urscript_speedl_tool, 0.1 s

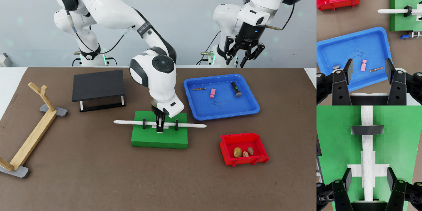R 16 777 478, 0 100 0, -6 0 -100, 61. L 300 549 613, -18 97 -18, -98 -16 10, 55. Camera 847, 1 80 60, 100 -1 0

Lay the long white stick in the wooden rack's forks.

speedl(in_tool([0.000, 0.000, 0.000, 0.00, 0.00, 0.00]), a=5) # right
rq_move(74) # right
speedl(in_tool([0.000, 0.000, 0.000, 0.00, 0.00, 0.00]), a=5) # left
rq_move(95) # left
